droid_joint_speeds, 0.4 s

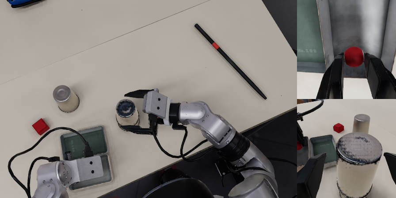R joints -20 -27 13 -21 22 34 36, 302 -19 111, 51 82 -26, 85 -53 -1, 76. L joints -54 72 -66 -27 -4 39 -58, 232 163 32, 6 -14 -99, -97 22 -9, 24. Camera 81 29 939, 26 -12 -96, -43 -90 0

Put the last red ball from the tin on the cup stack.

[0.40, -0.31, -0.43, -0.32, 0.20, 0.02, 0.21, 0.11, -0.40, -0.12, 0.35, -0.01, -0.43, 0.38, -0.32, 1.00]
